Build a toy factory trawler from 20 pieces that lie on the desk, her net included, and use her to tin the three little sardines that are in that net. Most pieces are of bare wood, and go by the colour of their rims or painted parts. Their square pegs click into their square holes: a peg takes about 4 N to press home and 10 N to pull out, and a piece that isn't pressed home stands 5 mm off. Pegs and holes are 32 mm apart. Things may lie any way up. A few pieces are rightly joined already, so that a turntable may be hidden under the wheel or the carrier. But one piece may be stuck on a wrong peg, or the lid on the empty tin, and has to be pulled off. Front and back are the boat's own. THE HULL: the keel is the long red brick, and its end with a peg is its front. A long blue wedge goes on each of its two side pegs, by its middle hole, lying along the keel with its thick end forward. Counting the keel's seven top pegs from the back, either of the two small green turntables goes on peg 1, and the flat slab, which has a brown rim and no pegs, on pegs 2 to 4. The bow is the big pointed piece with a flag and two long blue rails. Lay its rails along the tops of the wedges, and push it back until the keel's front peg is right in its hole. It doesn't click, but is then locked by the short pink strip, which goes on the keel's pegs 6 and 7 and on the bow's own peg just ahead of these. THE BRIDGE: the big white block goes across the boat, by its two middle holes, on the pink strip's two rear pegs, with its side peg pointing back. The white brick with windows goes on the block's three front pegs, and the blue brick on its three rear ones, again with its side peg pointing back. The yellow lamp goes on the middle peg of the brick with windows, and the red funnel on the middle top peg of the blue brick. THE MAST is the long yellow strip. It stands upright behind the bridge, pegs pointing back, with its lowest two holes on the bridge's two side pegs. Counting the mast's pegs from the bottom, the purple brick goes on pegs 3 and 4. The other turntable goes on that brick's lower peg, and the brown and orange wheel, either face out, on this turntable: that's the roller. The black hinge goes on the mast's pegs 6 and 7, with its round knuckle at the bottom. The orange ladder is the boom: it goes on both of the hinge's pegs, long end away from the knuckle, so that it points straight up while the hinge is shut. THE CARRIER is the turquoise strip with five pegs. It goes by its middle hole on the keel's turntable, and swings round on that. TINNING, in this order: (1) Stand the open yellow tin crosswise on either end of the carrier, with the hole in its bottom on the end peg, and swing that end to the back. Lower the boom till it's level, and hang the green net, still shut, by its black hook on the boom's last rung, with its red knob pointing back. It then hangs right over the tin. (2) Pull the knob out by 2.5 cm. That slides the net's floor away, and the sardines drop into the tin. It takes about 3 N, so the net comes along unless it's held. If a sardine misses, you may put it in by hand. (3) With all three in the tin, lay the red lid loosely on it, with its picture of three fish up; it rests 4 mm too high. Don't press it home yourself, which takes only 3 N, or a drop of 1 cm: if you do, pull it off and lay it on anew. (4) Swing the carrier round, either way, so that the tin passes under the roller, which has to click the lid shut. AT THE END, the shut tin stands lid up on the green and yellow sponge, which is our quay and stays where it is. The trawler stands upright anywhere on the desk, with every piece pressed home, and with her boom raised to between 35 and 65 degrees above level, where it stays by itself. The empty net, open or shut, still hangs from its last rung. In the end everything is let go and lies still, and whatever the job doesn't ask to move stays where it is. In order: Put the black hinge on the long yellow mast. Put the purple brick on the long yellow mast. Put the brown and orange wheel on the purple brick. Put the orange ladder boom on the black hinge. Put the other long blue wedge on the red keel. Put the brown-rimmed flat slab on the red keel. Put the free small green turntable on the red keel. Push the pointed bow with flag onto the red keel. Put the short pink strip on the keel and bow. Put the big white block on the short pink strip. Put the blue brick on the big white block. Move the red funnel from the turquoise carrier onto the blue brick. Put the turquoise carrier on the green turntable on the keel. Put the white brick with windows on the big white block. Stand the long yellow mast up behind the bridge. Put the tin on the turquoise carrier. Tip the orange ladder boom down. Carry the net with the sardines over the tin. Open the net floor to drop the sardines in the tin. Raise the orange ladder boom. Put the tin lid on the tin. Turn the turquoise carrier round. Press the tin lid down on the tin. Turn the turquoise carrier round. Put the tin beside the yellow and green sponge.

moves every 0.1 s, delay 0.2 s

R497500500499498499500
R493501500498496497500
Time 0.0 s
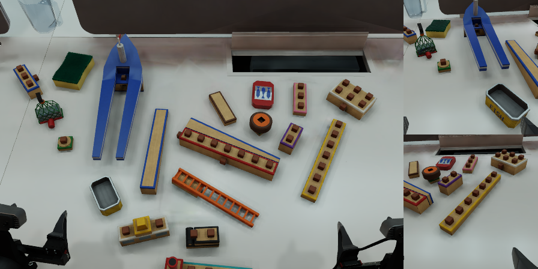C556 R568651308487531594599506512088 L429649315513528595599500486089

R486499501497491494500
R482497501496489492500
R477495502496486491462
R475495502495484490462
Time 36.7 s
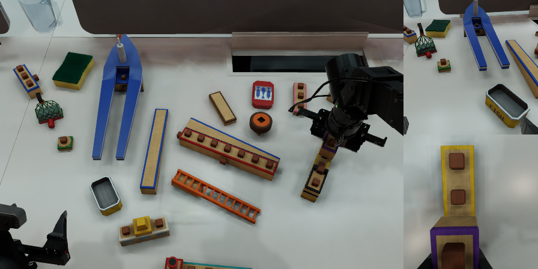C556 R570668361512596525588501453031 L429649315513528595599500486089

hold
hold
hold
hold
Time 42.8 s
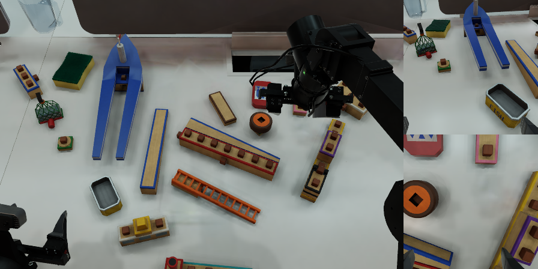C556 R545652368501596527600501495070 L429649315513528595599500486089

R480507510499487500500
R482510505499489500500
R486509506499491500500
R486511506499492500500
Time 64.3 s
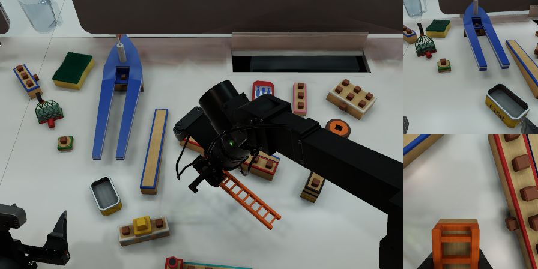C556 R504661340474594522569502572031 L429649315513528595599500486089

R533489500499523499490
R533490499499522499490
R533490499499522500490
R533491499499523500490
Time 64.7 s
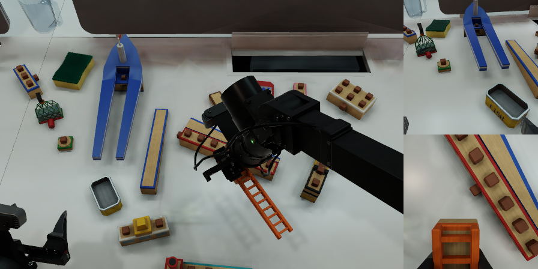C556 R516656340482595527586502551031 L429649315513528595599500486089

R534492499498523499490
R534494499498523499490
R534495499499523499490
R533495499499523499490
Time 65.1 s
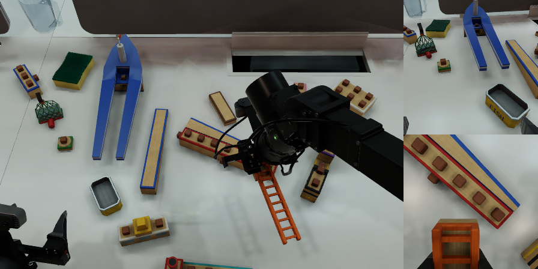C556 R529653340490595529597503523031 L429649315513528595599500486089

R533495499499522498490
R534497498498522498490
R534498498498523498490
R534500498499523498490
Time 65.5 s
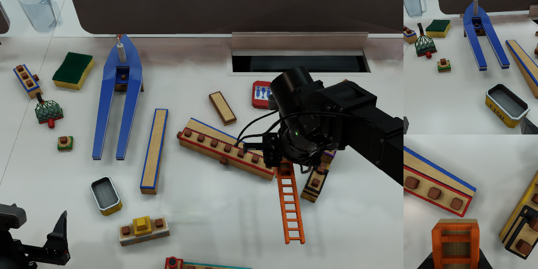C556 R539652340497596529600503499031 L429649315513528595599500486089

R533501498499523498490
R532503498499522498490
R530505498499520498490
R520504498499513498490
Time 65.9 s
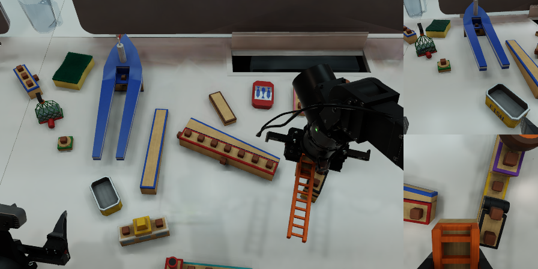C556 R550652340505596526596502472031 L429649315513528595599500486089

R514508499500509498490
R511512499500507498490
R511513500500507498490
R510510502501506497490
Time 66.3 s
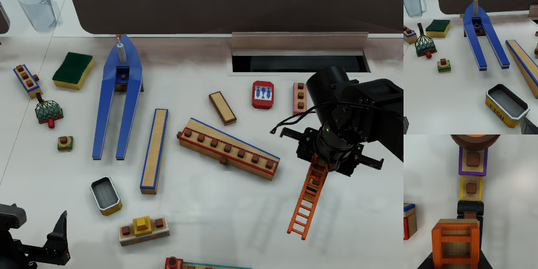C556 R557655339510597523590501457031 L429649315513528595599500486089

R507509501501504498490
R505509501501502498490
R504509501
R503508501
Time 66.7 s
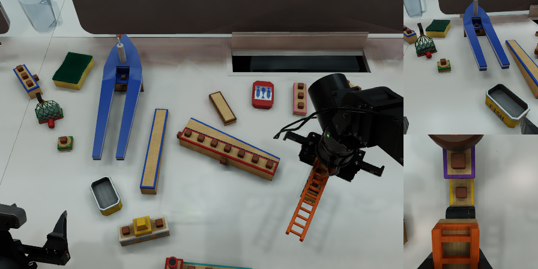C556 R558659340511597523588501453031 L429649315513528595599500486089

R501503500500500498490
R500499499500499499490
R500499499
hold
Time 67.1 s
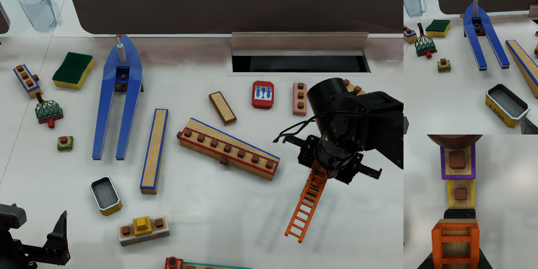C556 R558660340511597523588501453031 L429649315513528595599500486089

R501499499
R501499499
R501499499
R501499499
R501499499
R502499499
R502499499
R502499499
R502500499
R502500500
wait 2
R502501501
R502503502500499500490
R502503502
R501503502
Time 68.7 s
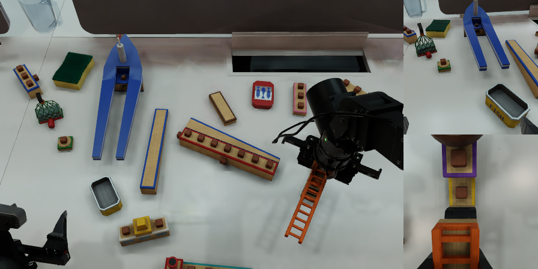C556 R558660339511597523589501454031 L429649315513528595599500486089

R499503501
R499502500
R499502500
R499502500
R499502500
R499502500
R499502500
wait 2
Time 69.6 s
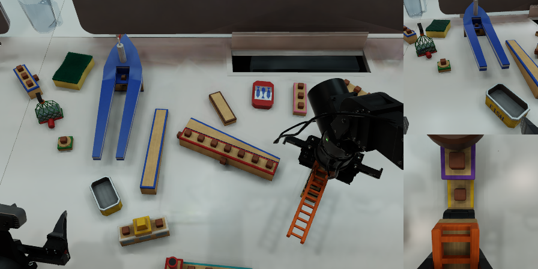C556 R559660340511597524589501454031 L429649315513528595599500486089

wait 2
R499502500
R499503500
R500503500
R500503500
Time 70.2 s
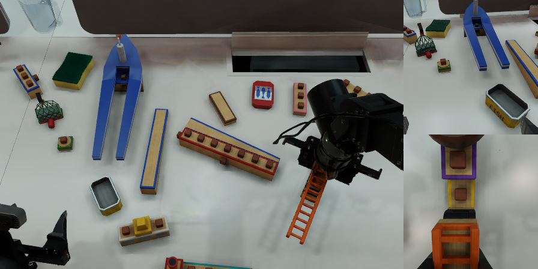C556 R558661340511597523589501455031 L429649315513528595599500486089

R500504501
R500504501
R500504501
R500504501
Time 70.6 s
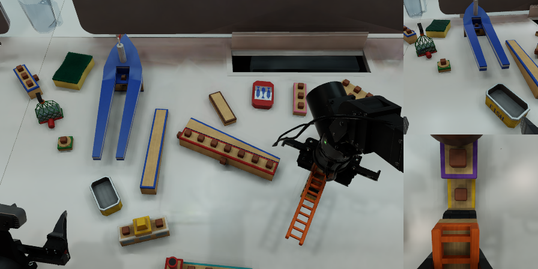C556 R558663340511597523589501455031 L429649315513528595599500486089

R500506500499500500490
R500508498
R500511494496500501490
R499514490494500501490
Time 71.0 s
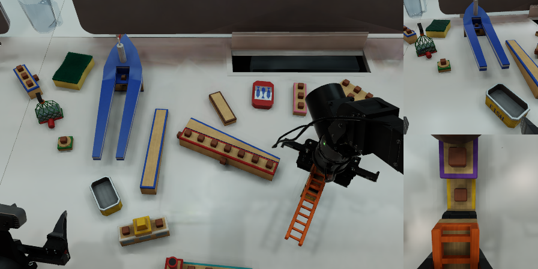C556 R558664340511597523589501455031 L429649315513528595599500486089

R499516487492500501490
R499517483490499501490
R499516484491499501490
R499515484491499501490
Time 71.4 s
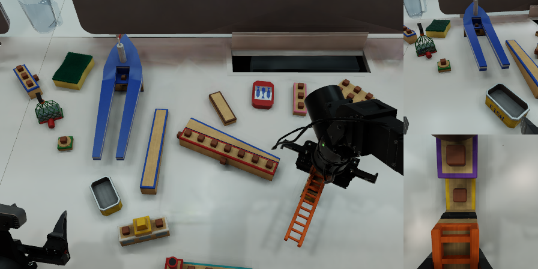C556 R558665340511597523589501454031 L429649315513528595599500486089

R499515484492499501490
R499515484492499501490
R499511489494499501490
R500506494496500501490
R500502498499500500490
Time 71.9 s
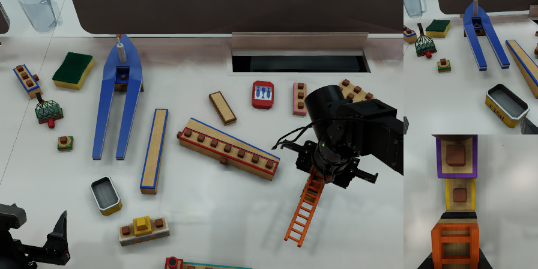C556 R558665340511597523589501454031 L429649315513528595599500486089

R501498502501500500490
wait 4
R500500501501500500521
R500500501501500500521
R500500501501500500518
hold
hold
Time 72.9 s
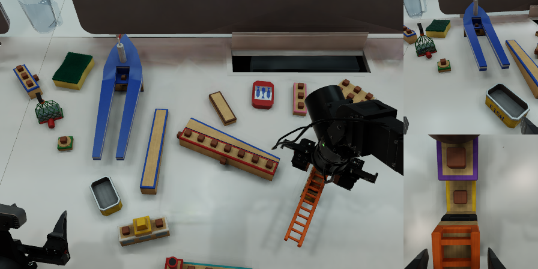C556 R558665340511597523589501454049 L429649315513528595599500486089

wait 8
R500493498 L505501503497500500500
R499486497 L510502507495500501500
R498473495501499500500 L517499513492498501462
R498465493502497500500 L522495518490497501462
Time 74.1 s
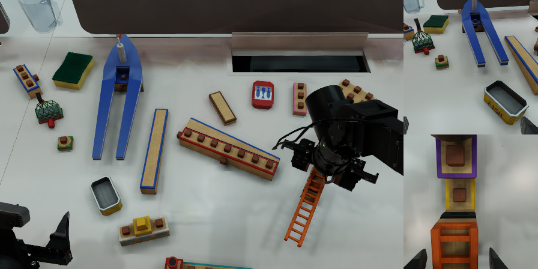C556 R558664339511597523589501454050 L431651315514532594599500485089

R499474494502498500500 L515494515494497500476
R503481495504493500500 L517495516493496500494
R506484495506489500500 L524499518488497501500
R505483497507488500500 L524498518489497500500
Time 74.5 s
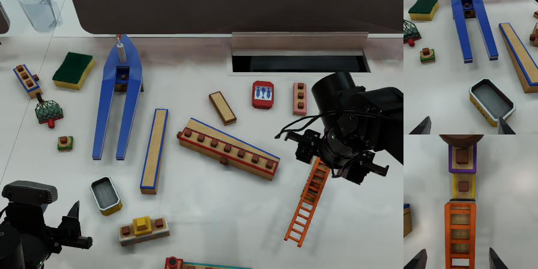C556 R558653337510596527591503458050 L439652320512546588599501486052

R505486499508488500500 L523502518488497500500
R505488498509486501500 L525505518486497502500
R505489499508487501500 L524504516487497502500
R505489501509487501500 L523506516486497502500
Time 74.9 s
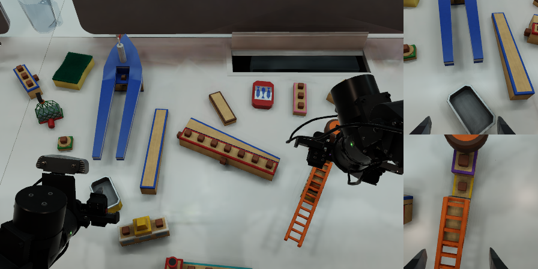C556 R561647334505593537596506473050 L450652328510560579599500487052

R505491501509487500500 L524509518484497502500
R505490501509487500500 L523509517485498502500
R505490502509487501500 L523511516486498501500
R505491501509486501500 L524513517485498502500
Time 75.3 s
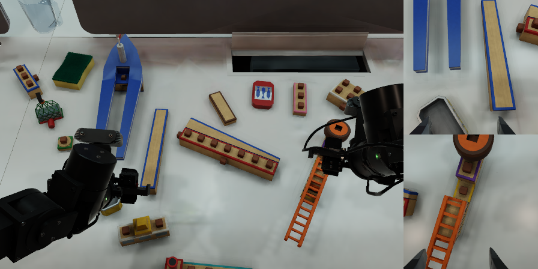C556 R564643333499589546599508487050 L460654336507573568599500490052

R505492501509486501500 L522513516486499502500
R506491501510485500500 L518517514487499501500
R506490501511484500500 L513519513488498501500
R504491502509487500500 L508515508491498501500
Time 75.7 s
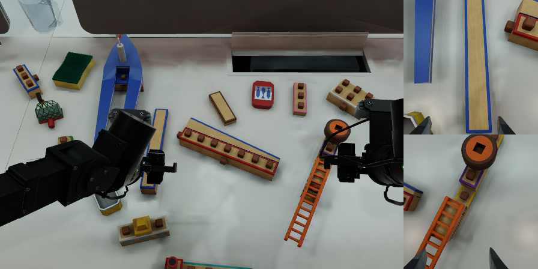C556 R567641331491584554600509503050 L469659344505583555600500491052

R504491502509485500500 L502512505495499501500
R506491501511483500500 L499511504
R508490500513481500500 L499507503500500501500
R506490501513481500500 L500501503
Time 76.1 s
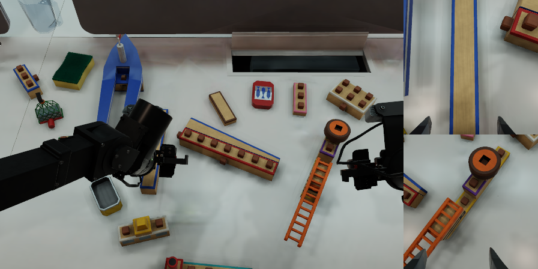C556 R570639331483579559598507518050 L472664347503587548600500493052

R503491502510485500500 L499499501502501501500
R501493501508487501500 L499499499
R502494500508488501500 L498499499
R502494499508488501500 L498498499
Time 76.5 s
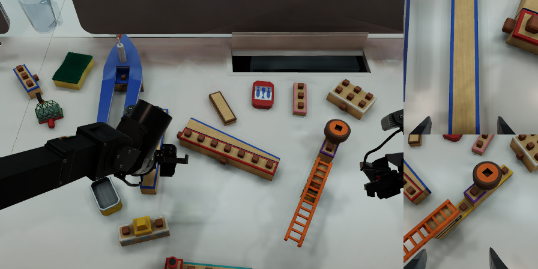C556 R573636330471571564592504538050 L472665348504587549600500492052

R501494500507489501500 L498498499
R500493500506490501500 L498498499
R499495501504493501500 L498498499
R498495503503496501500 L498498499
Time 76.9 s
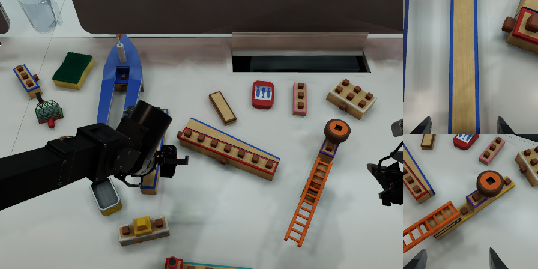C556 R575635329465567565588501547050 L472665348504587549600500492052

R498496503 L498499499
R499496503
R498496503
R498497503
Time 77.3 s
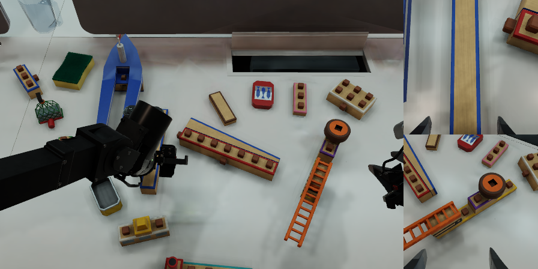C556 R575634329463566565587500550050 L471665348503587550600501492052

R498497503
R498497503
R498497503
R498497503
R498497503
R499497502
R500497501
R500499501
hold
